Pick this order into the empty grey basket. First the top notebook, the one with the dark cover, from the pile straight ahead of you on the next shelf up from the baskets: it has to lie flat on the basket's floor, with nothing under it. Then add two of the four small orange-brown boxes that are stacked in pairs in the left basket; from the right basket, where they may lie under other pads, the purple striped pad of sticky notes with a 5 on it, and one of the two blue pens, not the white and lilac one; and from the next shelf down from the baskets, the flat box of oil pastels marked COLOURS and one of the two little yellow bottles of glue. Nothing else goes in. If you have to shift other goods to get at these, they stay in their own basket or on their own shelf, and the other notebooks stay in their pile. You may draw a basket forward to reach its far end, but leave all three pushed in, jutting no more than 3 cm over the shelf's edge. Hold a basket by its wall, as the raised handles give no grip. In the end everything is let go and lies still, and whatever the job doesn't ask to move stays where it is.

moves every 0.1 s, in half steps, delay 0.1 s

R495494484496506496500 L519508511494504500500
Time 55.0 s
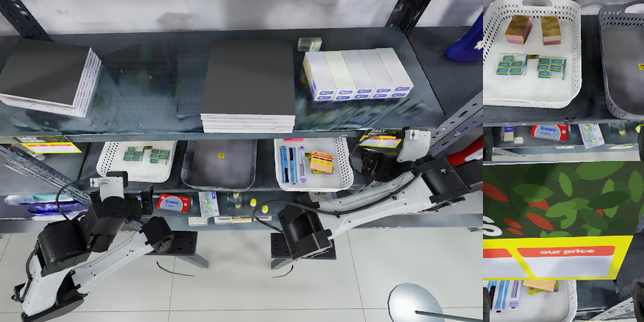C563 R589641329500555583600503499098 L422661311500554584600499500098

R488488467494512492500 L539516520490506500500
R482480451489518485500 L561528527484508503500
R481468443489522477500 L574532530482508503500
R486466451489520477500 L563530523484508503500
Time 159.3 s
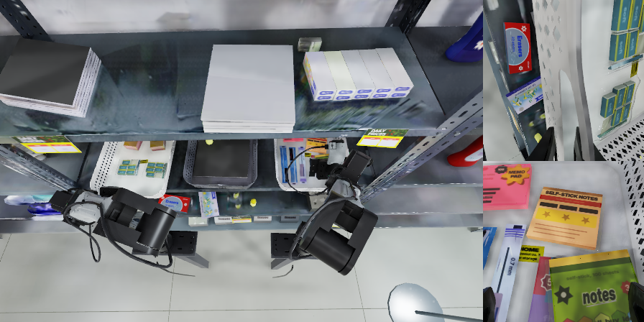C563 R571702355494564577600502505092 L397702320503583556506444583015

R507476512508498496500 L502506496
R507476512508498496500 L502506496
R507474512508498496500 L502506496
R507476512508498496500 L502506496
R507474512510498496500 L502506496
R507474512508498496500 L502506496
R507476512508498496500 L502506496
R507476512510498496500 L502506496
R507476512508498496500 L502506496
R507476512508498496500 L502506496
R507476512508498498500 L502506496
R507476512508498496500 L502506496
R506480508504504496496 L502506496
R508484504500512496500 L502506496
R510490496494520496490 L502506496
R510494492490526496492 L502506496
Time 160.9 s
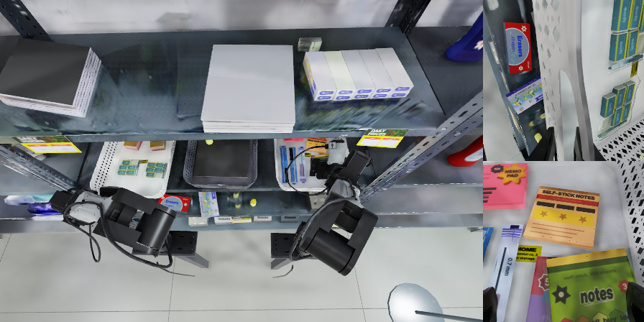C563 R572702354497565576600502503087 L397702320503583556506444583015

R511498487488532497489 L502506496
R513500487486534497492 L502506496
R515502485486536497489 L502506496
R519500485486538497492 L502506496
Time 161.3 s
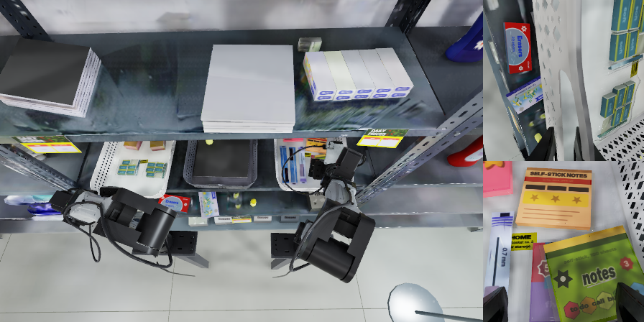C563 R571705352505573568600501491073 L397702320503583556506444583015

R519496487488538495489 L502506496
R521494489490540495492 L502506496
R522488493492538494489 L502506496
R524486495492538494492 L502506496
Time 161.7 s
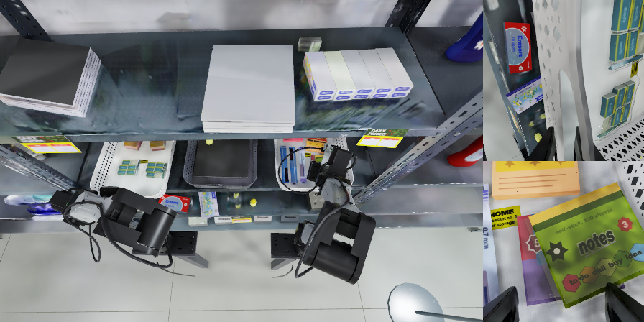C563 R571709347514581557597499476058 L397702320503583556506444583015

R522488499492532494494 L502506496
R520494501492526496500 L502506496
R518504503492518498500 L502506496
R514506505492512500500 L502506496
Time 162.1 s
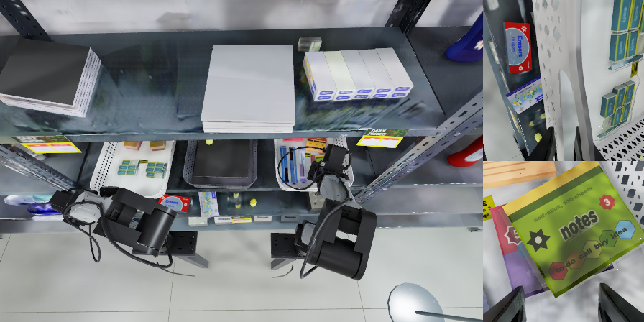C563 R572711345522585548593496464051 L397702320503583556506444583015

R510508507494508500500 L502506496
R509510512498506500500 L502506496
R508508506 L502506496
R506508500 L502506496
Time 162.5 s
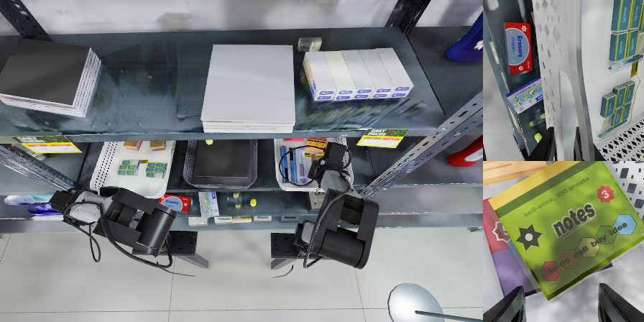C563 R573712346522587545592497461051 L397702320503583556506444583015

R504508496 L502506496
R504508496 L502506496
R502506506498502496500 L502506496
R503506514500502496500 L502506496
R501508518502502496500 L502506496
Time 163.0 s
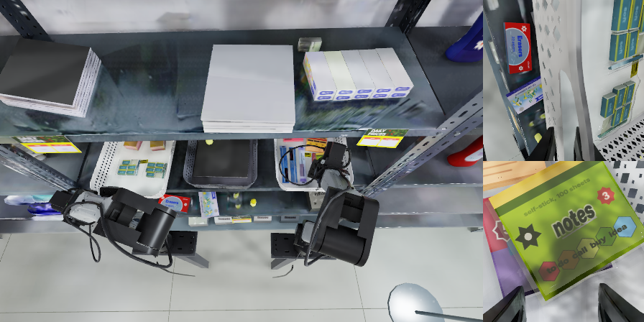C563 R573712347523586546592497461051 L397702320503583556506444583015

R501508518 L502506496
R499506516500502496500 L502506496
R499506514500502496500 L502506496
R498506510 L502506496
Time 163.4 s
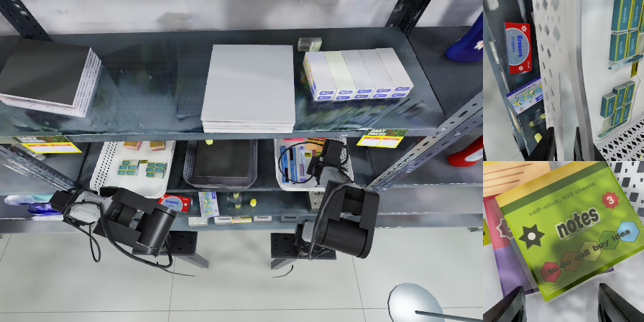C563 R573713351524585548592496461051 L397702320503583556506444583015

R499506512502502498500 L502506496
R499506514 L502506496
R499506512 L502506496
R500506506 L502506496
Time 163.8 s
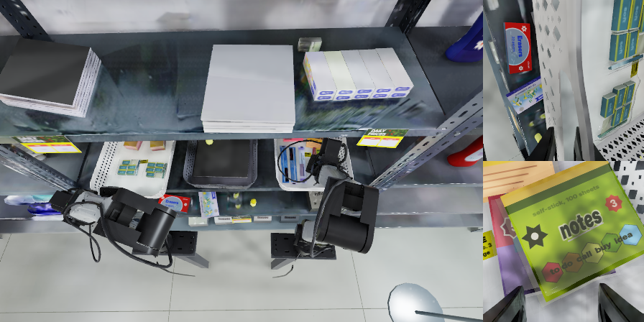C563 R573713353525583549592496460051 L397702320503583556506444583015

R500506502 L502506496
R500504500 L502506496
R500504500 L502506496
R500504500 L502506496
R500504500 L502506496
R500504500 L502506496
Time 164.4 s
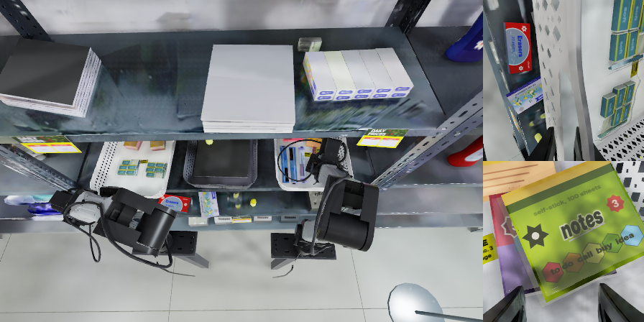C563 R573713354525583549592496460051 L397702320503583556506444583015

R500504500 L502506496
R500504500 L502506496
R496496492498500498500 L502506496
R491486482498498496500 L502506496
R491486484498494494505 L502506496
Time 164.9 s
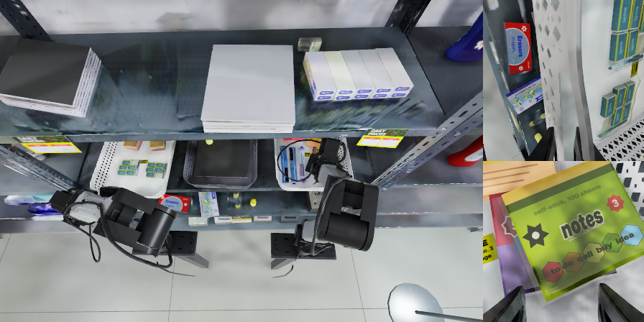C563 R572713353525584548592496460051 L397702320503583556506444583015

R498480496502490490505 L502506496
R500484500501486486508 L502506496
R498488500497484484506 L502506496
R498488500497482484508 L502506496
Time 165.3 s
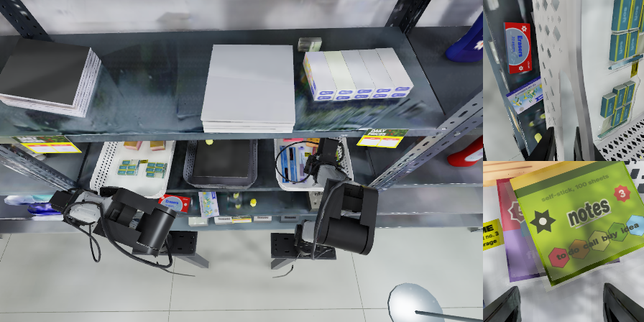C563 R571713352525585547593493464059 L397702320503583556506444583015

R500486500497482484505 L502506496
R502490500497482484506 L502506496
R502490502497484486500 L502506496
R502496502499488488500 L502506496
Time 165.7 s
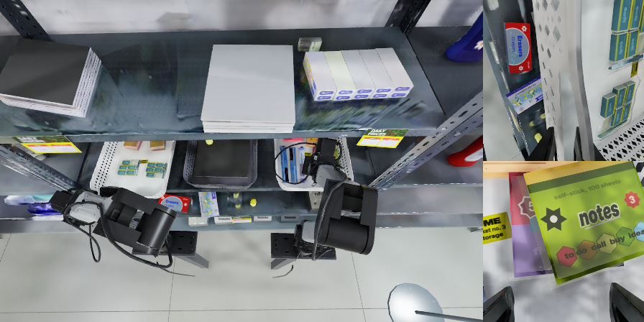C563 R570713352526584547595487472067 L397702320503583556506444583015

R502502502502492492500 L502506496
R504508502502496494500 L502506496
R504514498 L502506496
R502512496 L502506496
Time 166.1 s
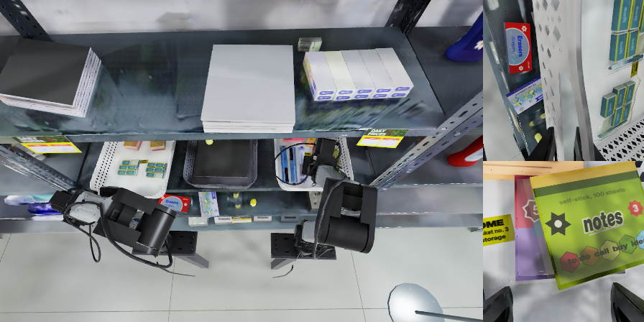C563 R570713353526583549596484475068 L397702320503583556506444583015

R502510492 L502506496
R502510490 L502506496
R502508490 L502506496
R502508490 L502506496
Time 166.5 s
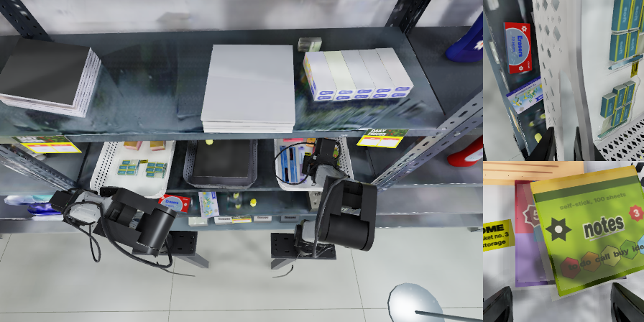C563 R571713354526583550596484475068 L397702320503583556506444583015

R502510490 L502506496
R502508490 L502506496
R502508490 L502506496
R502508490 L502506496
R502510490 L502506496
R502508490 L502506496
R502508490 L502506496
R502508490 L502506496
R502508490 L502506496
R502508490 L502506496
R502508500 L502506496
R502508508 L502506496
R500508508 L502506496
R501508512 L502506496
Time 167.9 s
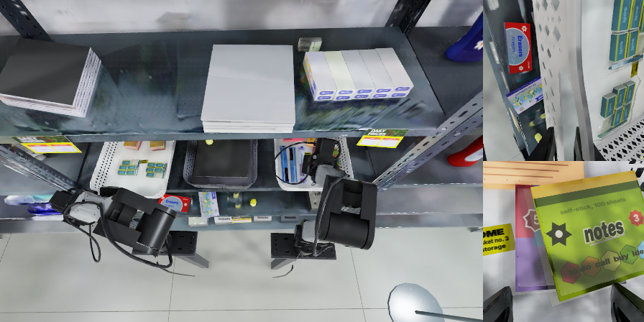C563 R571713355527582550596483476068 L397702320503583556506444583015

R501508512 L502506496
R499508514 L502506496
R499510514 L502506496
R497510516 L502506496
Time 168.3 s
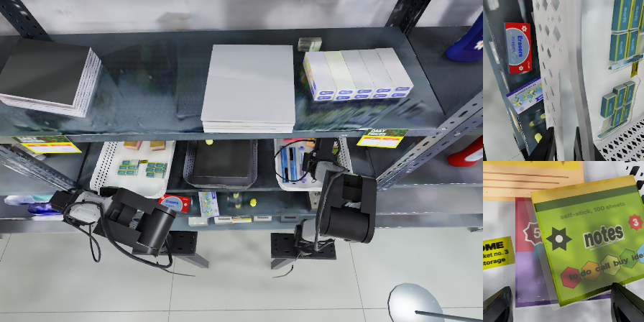C563 R571713357528582550595482476068 L397702320503583556506444583015

R497510516 L502506496
R495510510 L502506496
R494510504 L502506496
R494510500 L502506496
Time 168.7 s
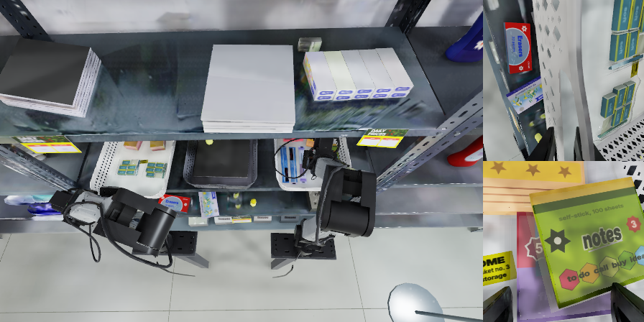C563 R572713360529582550595481476068 L397702320503583556506444583015

R494510500 L502506496
R494510500 L502506496
R494510500 L502506496
R494510500 L502506496
R494510500 L502506496
R495510510498496504500 L502502496496500498522
R495510522498492504500 L502500496496500498522
R493510530498488504500 L500494502502500500510
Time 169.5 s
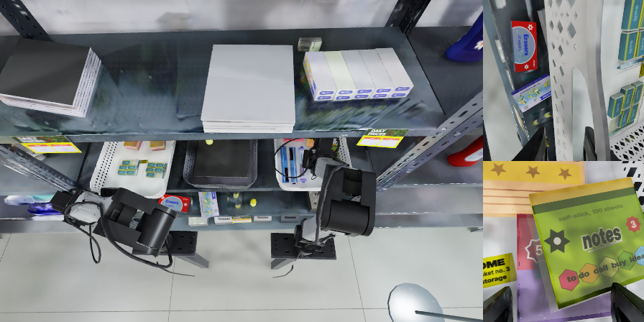C563 R572713360529582550595481476068 L397704318504585552505448585031

R494510532498486506500 L497486512508500502500
R494510532498486506500 L496462510514502499500
R492510532498484506500 L496438504520502499500
R492510532500484506500 L486410505526502505500
